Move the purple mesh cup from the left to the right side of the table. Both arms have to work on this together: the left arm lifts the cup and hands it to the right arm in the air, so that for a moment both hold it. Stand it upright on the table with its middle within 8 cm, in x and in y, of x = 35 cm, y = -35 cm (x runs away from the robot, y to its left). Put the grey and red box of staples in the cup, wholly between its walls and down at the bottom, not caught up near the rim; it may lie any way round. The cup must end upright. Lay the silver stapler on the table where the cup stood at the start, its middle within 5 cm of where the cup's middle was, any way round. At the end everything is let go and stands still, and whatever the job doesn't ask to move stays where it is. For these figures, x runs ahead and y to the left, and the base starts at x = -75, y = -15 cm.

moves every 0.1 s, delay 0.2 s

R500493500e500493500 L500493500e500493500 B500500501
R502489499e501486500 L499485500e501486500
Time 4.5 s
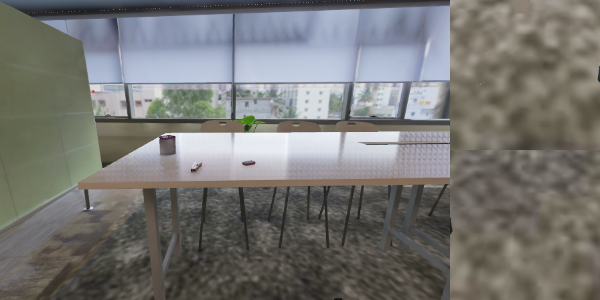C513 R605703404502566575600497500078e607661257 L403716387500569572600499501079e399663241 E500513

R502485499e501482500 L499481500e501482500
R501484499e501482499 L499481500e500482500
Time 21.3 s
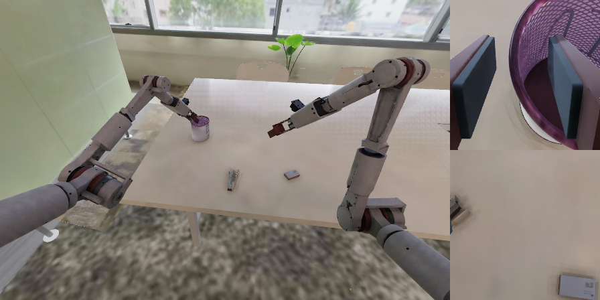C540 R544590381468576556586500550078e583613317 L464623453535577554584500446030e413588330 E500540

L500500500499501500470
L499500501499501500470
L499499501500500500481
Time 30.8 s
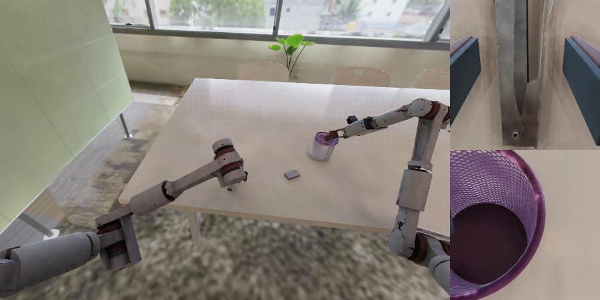C540 R614621414487576563598500520077e616624305 L507639374510587548598500480047e429615314 E500540

L500500500500501500460
L499500500500501500460
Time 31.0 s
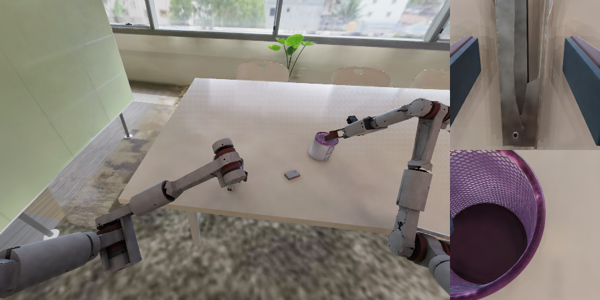C540 R614621414487576563598500520077e616624305 L507639374510587548598500480047e429615314 E500540

L499500500500500500464
L500500500500500500476e505505495
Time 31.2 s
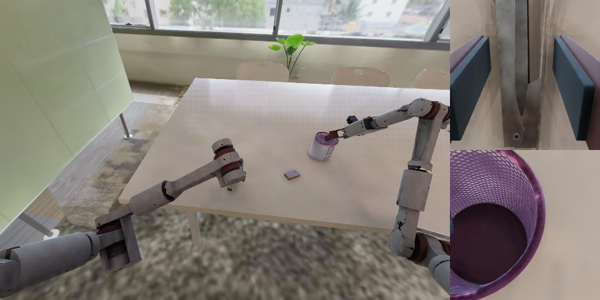C540 R614621414487576563598500520077e616624305 L507639374510587548598500479030e429616314 E500540

L500500500500500500477e505504495
L501501499500500500477
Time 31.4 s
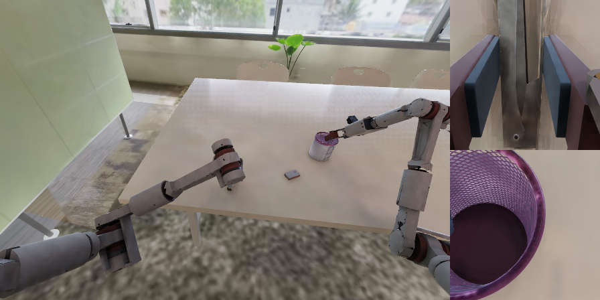C540 R614621414487576563598500520077e616624305 L507639374510587549598500479023e429616314 E500540

hold
hold
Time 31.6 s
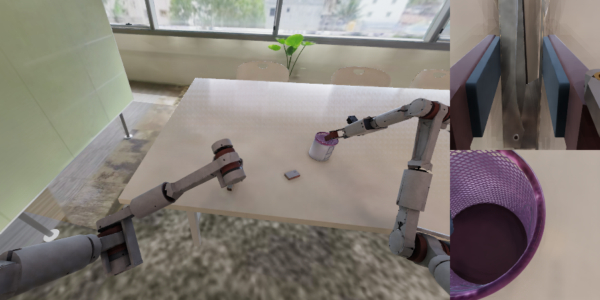C540 R614621414487576563598500520077e616624305 L507639374510587549598500479023e429617313 E500540

hold
L500491500
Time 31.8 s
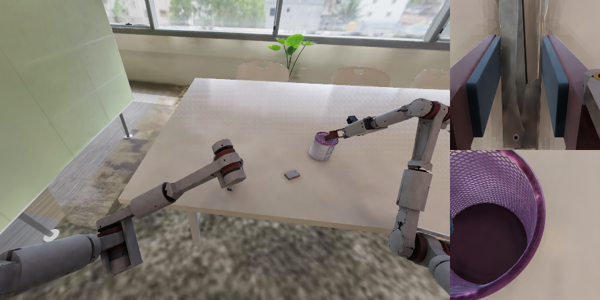C540 R614621414487576563598500520077e616624305 L507639374510587549598500479023e429617313 E500540

L499482501500501500490
L497474507500503500490
R500499499 L495468514500503500490
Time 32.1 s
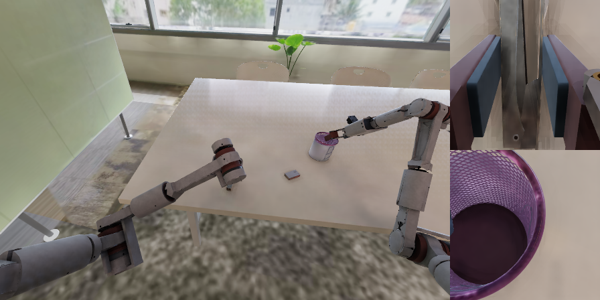C540 R614621414487576563598500520077e616624305 L507638374510587548598500479022e430616313 E500540

R501489493 L488475527501502500490
R503479488 L483484538501503500490
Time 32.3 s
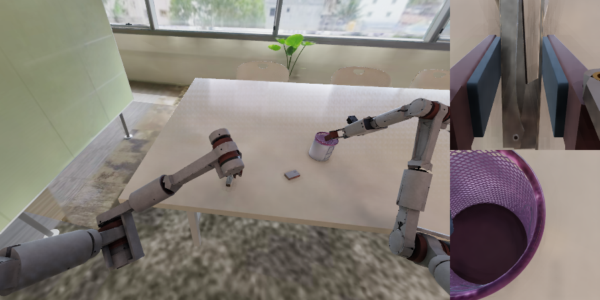C540 R614621414487576563598500520077e616624305 L506632376511587547597500477022e430613315 E500540

R502471485 L478494543500503500490
R502467482 L477498544
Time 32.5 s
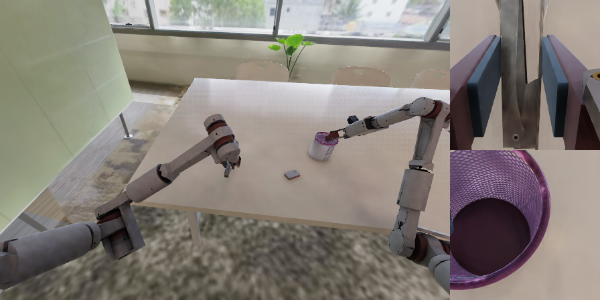C540 R614619412487577563598500521077e616624306 L504627382513587548597500474022e428609318 E500540

R495474485501506500500 L476500545500502500490
R489482490501512500500 L477500545
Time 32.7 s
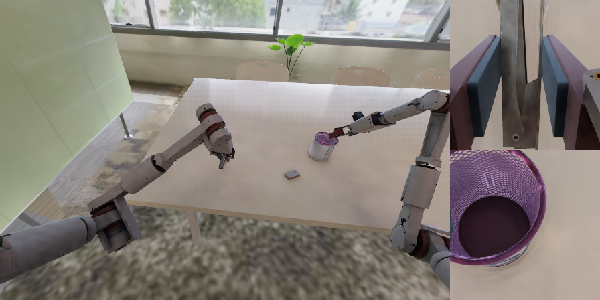C540 R614613408487577563598500521077e617622307 L499627391514587548596500472022e424606321 E500540

R475490488502518499500 L477500543500502500490
R465495484502524498500 L478500543500503500490e481479512
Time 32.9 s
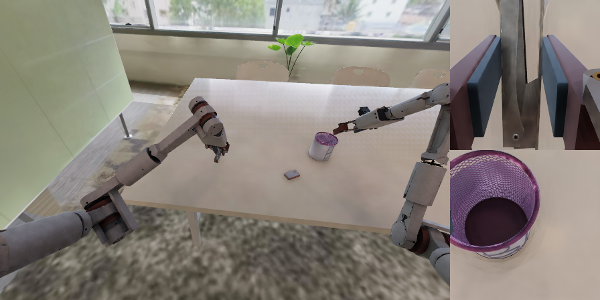C540 R614608405491576564599500513077e616620308 L494627400515587547595500470022e421603323 E500540

R458504482502525498500 L476500545500502500490e484476512
R458509483502525499500 L476499544501502501490
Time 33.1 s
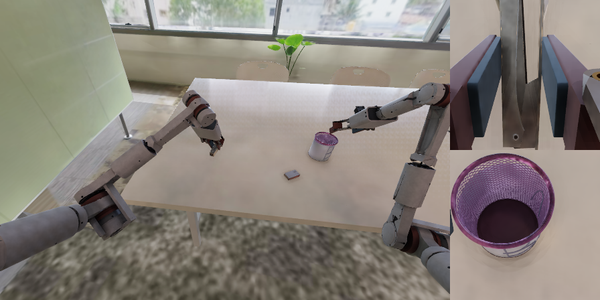C540 R608606402503575566600500496077e610622309 L490627410516587547595499468022e418600325 E500540

R456512482501526499500 L477499544501502500490
R458511482502526499500 L477501543500502500490
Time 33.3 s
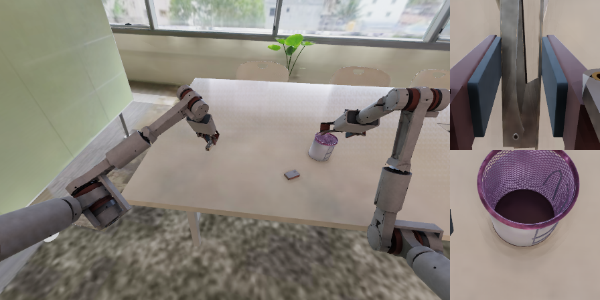C540 R600607398517574565597499476077e601624309 L485628419517587546594500466022e415595327 E500540

R456511481502525499500 L477500543500502500490
R456511482501525499500 L479501541500502500490
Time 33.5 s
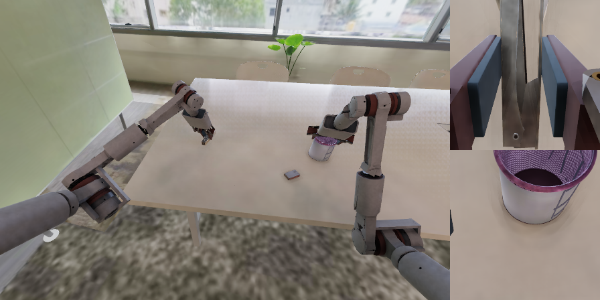C540 R592610394530574560590499456077e591625308 L481628429518587547593500464022e414590329 E500540

R458510483501526498500e448490498 L484511531
R457510482501526498500e449486498 L489517521500501501490
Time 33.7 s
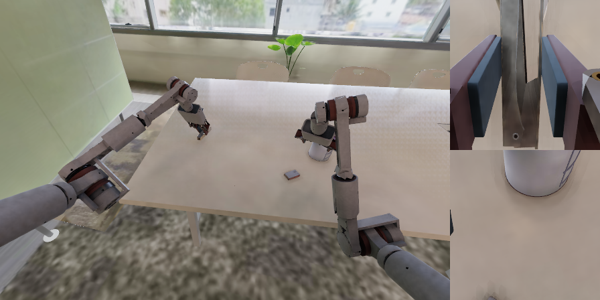C540 R583613390542573554579500438077e581625308 L475629438519587546593500462022e414585331 E500540

R461509483501522499500 L495520510
R466507486501519499500 L498520503
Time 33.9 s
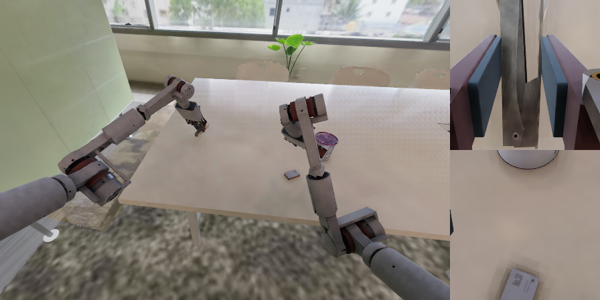C540 R575616386554572544564499423077e570622308 L472631444519586546592500462022e416581332 E500540

R474506489501515499500 L500515500
R481503492500510500500 L500512499
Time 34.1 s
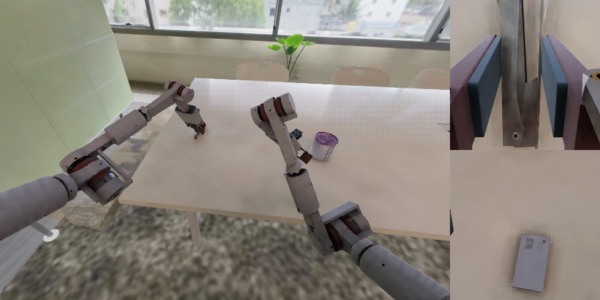C540 R567618382561571535550500413077e562619307 L471635446519587546592500461022e417580332 E500540

R491501496500505500500e497492505 L500506500
R497499499e504497505
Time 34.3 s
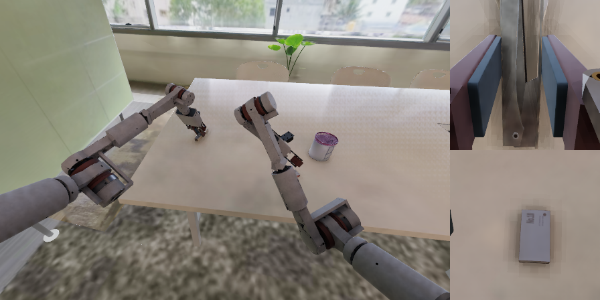C540 R562619380564571529541500409077e556616307 L472638446520587546592500461022e417582331 E500540

hold
hold
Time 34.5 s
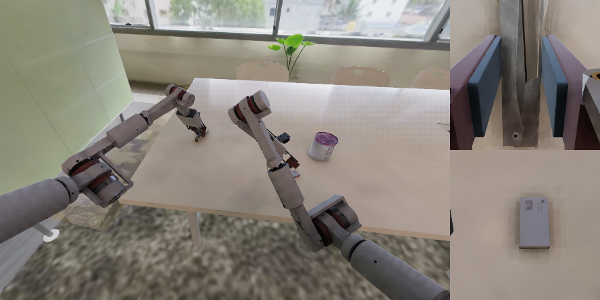C540 R560620379565571527539500408077e555615308 L472639446520587546592500461022e417582331 E500540

hold
R502506499500500500471 L500499500500500500539
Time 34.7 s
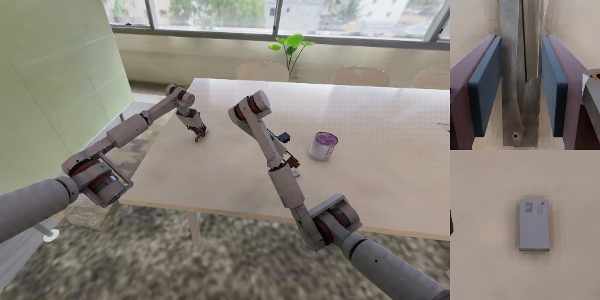C540 R561620379565571527539500408077e556615308 L472639446520587546592500461022e417582331 E500540

R504511499500500500471 L500499500500500500539
R505518499500501500479 L500499500500500500533
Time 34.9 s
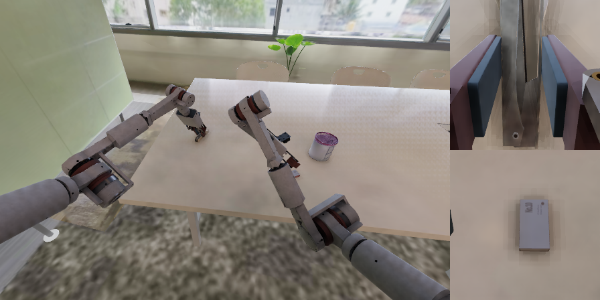C540 R561620379565571527539500408074e556615308 L472639446520587546592500461024e417582331 E500540

R506523499 L500499500500500500514
R505525498e513512495 L499488496
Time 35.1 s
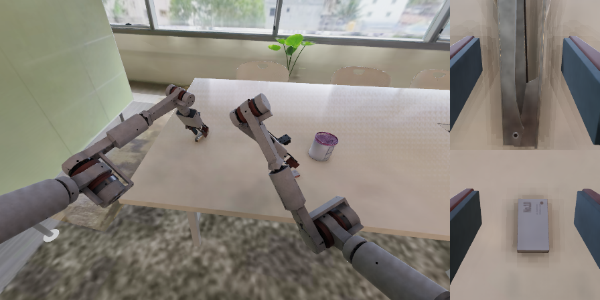C540 R562622379565571527538501408050e557617307 L472639446520587546592500461052e417582331 E500540

R504524498e514511497 L498477493
R503519499 L494465483
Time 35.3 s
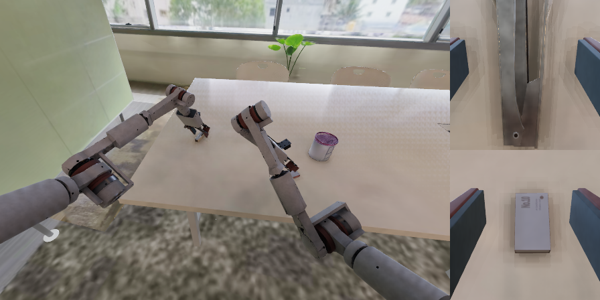C540 R563628379565571527538501407048e558619305 L472638445520587546592500461059e417582331 E500540

R502516499 L491456474
R501512500 L489461471
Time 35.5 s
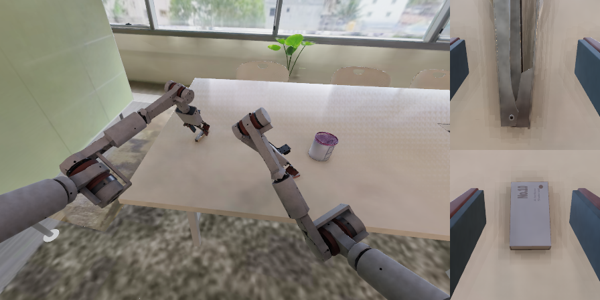C540 R564632379565571527538501407048e561622305 L471633443519587545592500460059e414582331 E500540

R500509500 L489468469
R500507499e508501502 L491478475e490513496
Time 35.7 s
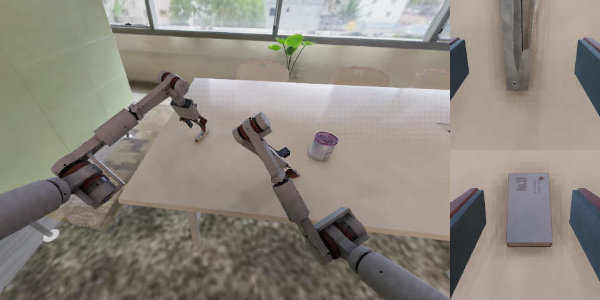C540 R564635379565571527538501407048e561623304 L469623437519587546592501461059e409584331 E500540

R500507499e509500503 L493483482e497511496
R501504500 L498491490
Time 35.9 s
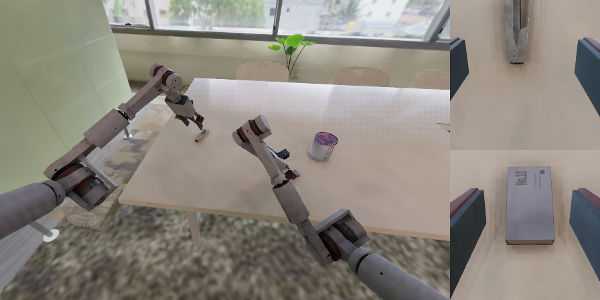C540 R564637379565571527538501407048e562624303 L467617430519587546592501461059e405586331 E500540

L500497498
hold
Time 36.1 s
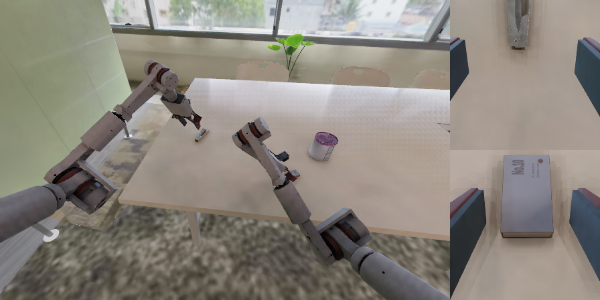C540 R564639379565571527538500407048e564624304 L466614427519587546592501461059e405588330 E500540

hold
hold
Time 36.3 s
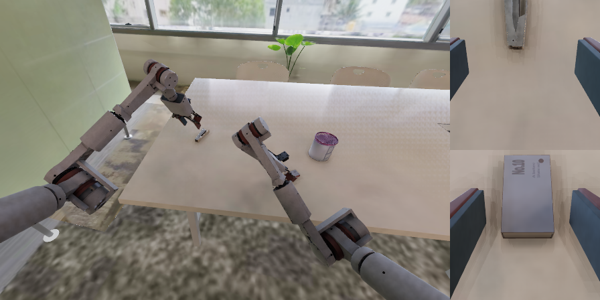C540 R564639379565571527538500407048e564624304 L466614427519587546592501460059e405588330 E500540

hold
R500499500500500500460
R501499500500500500460
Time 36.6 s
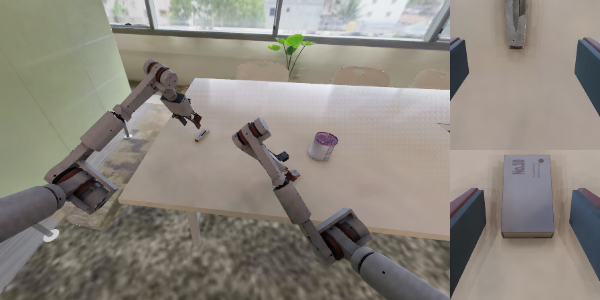C540 R564639379565571527538500407048e564624304 L466614427519587546592501460059e405588330 E500540

R500500500500500500464
R500500500500500500471
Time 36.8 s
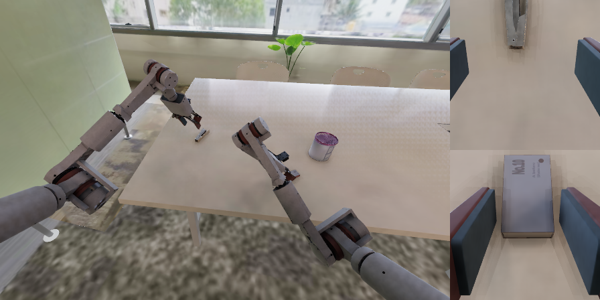C540 R564639379565571527538500407033e564624304 L466614427519587546592501460059e405588330 E500540

R500499500500500500471e505498504
R500500500500500500472e505498504
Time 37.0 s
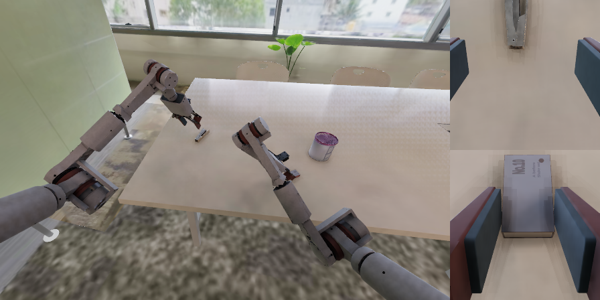C540 R564639379565571527538500407030e564624304 L466614427519587546592501460059e405588330 E500540

hold
hold
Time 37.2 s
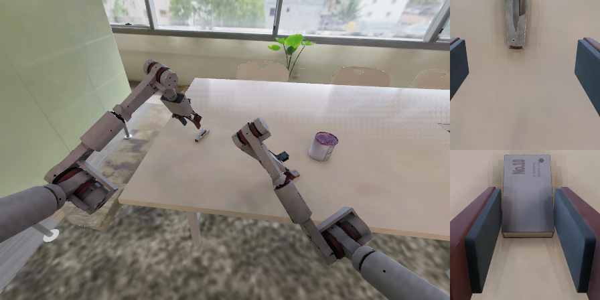C540 R563639379565571527538501407030e565624304 L466614427519587546592501460059e405588330 E500540

hold
hold
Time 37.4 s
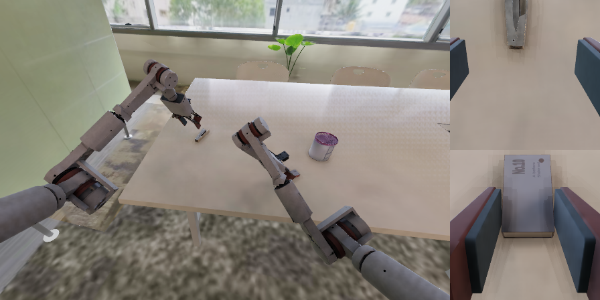C540 R564639379565571527538501407029e565624304 L466614427519587546592501460059e405588330 E500540

R500490501499495501490
R501480501498489502490
R505469504497483502490
R509462507496479502490
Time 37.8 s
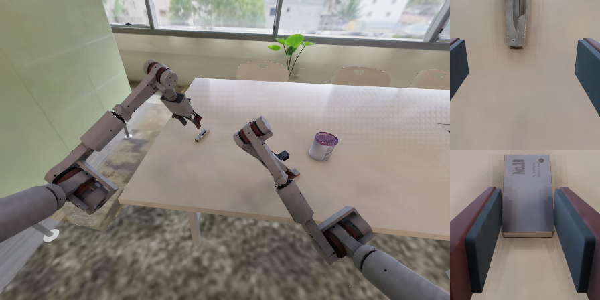C540 R564637379563572530543499410029e567624305 L466614427519587546592501460059e405588330 E500540

R517460513497476503490
R524461517497475504490
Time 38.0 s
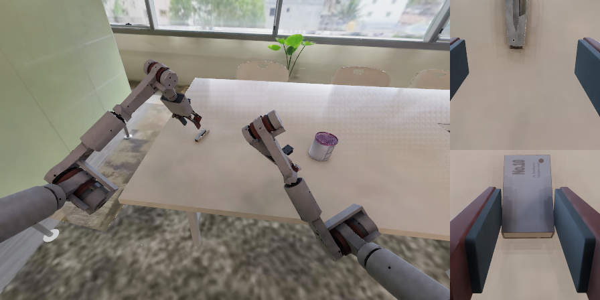C540 R565630380557574536556497417029e571623307 L466614427519587546592501460059e405588330 E500540

R531466521496475503490
R535469524496475503490
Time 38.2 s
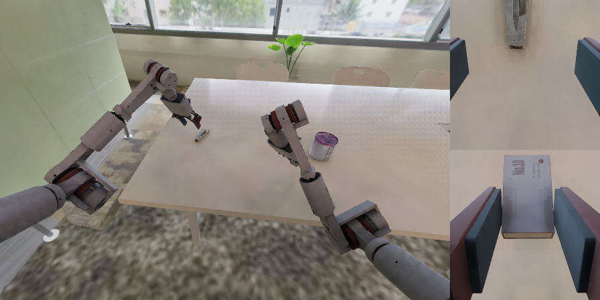C540 R568622383547577544572496430029e578622310 L466614427519587546592501460059e405588330 E500540

R539475525496475504490e533491508
R540481525496476503490e530491505
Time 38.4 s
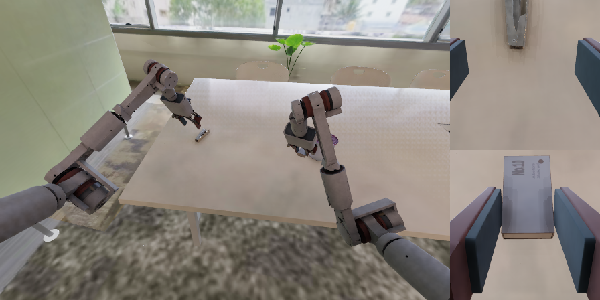C540 R574615388536579550584495447029e586619313 L466614427519587546592501460059e405588330 E500540

R540488526496476504490
R542494526495476504490
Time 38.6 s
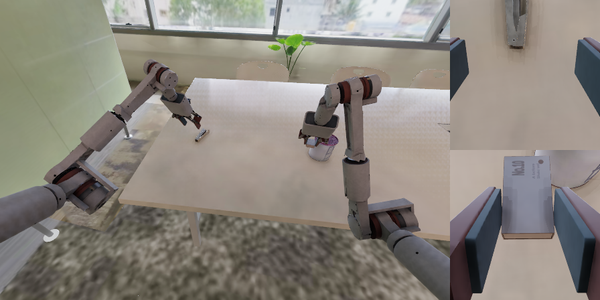C540 R582610393524581553593496465029e593617315 L466614427519587546592501460059e405588330 E500540

R539497524496479503490
R533500521496482502490
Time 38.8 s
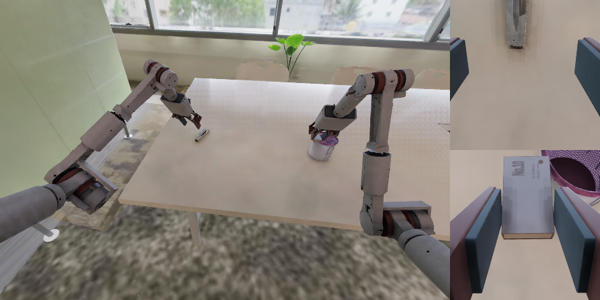C540 R590608399511584554599497484029e601615316 L466614427519587546592501460059e405588330 E500540

R527500515497487502490
R520499510498491502490e510491503
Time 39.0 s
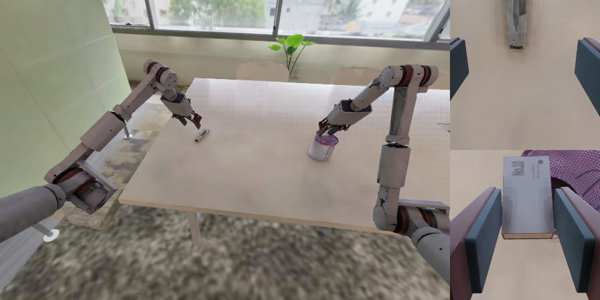C540 R598608404501585552600499500029e608612317 L466614427519587546592501460059e405588330 E500540

R510500505499495501490e502495502
R501499501
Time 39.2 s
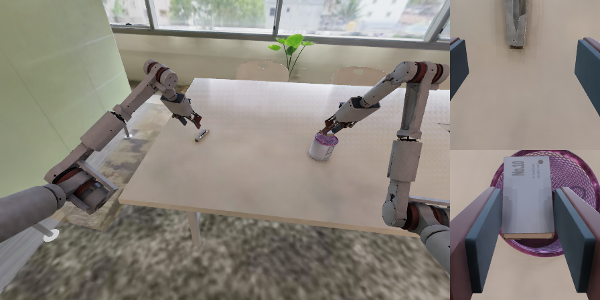C540 R603608407495586550600500510029e612610318 L466614427519587546592501460059e405588330 E500540

R500499500
hold
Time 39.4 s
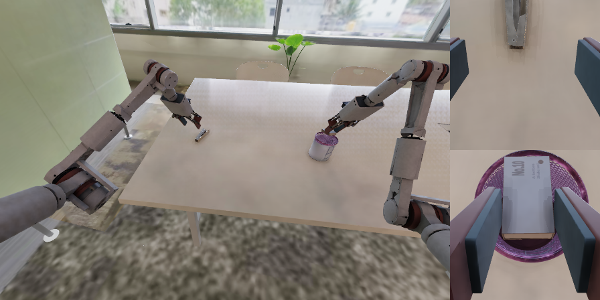C540 R605608408493587550599501512029e612609318 L466614427519587546592501460059e405588330 E500540

R500509501496500499490
R500519503492500499490
R501526504489500498490
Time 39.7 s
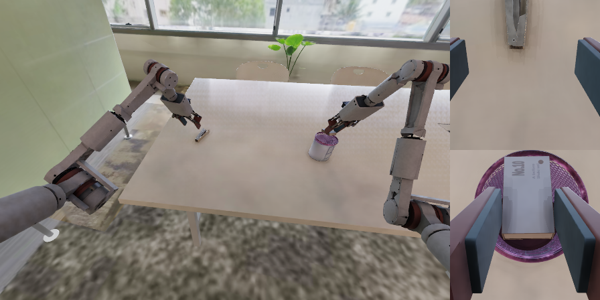C540 R605609408494587549599501512029e612609318 L466614427519587546592501460059e405588330 E500540

R501529504488499498490
R500526503488499499490
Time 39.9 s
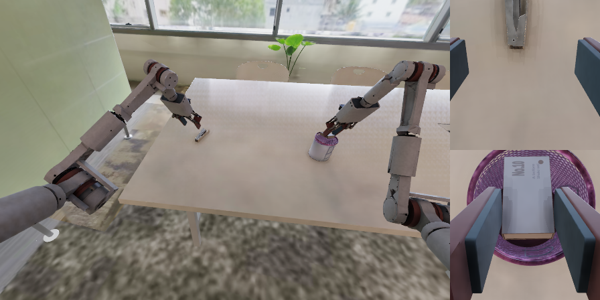C540 R605614409495590543599501512029e612608319 L466614427519587546592501460059e405588330 E500540

R499523502488500499490
R499518502491500499490e489488508
